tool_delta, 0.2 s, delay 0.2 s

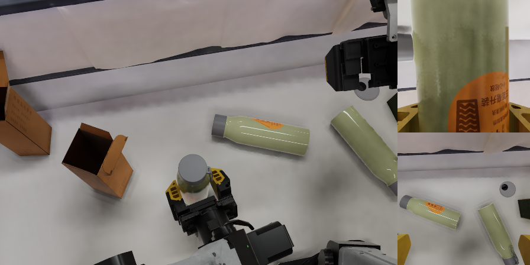R 248 487 284, -8 87 48, 99 1 15, 94. L -11 709 161, -36 35 86, -93 -3 -38, 57. Camera 802, 0 94 34, 100 0 0

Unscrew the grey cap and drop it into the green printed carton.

R489465505506491503498 L466500491499500498459
